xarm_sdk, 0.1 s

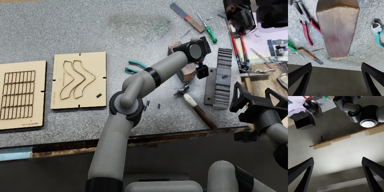R 277 -241 428, 93 1 -36, 9 96 28, 89. L 568 -131 143, 44 17 -88, -36 93 0, 89. Camera 8 39 1068, 37 1 -93, -2 -100 -2
right.set_servo_cartesian([277.2, -240.6, 427.9, 142.4, 63.0, 140.1])
right.set_gripper_position(840)
left.set_servo_cartesian([567.7, -130.8, 142.6, -179.9, 28.3, -158.6])
left.set_gripper_position(840)

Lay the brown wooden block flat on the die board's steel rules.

left.set_servo_cartesian([570.6, -126.0, 136.5, -179.8, 28.4, -157.9])
left.set_gripper_position(849)
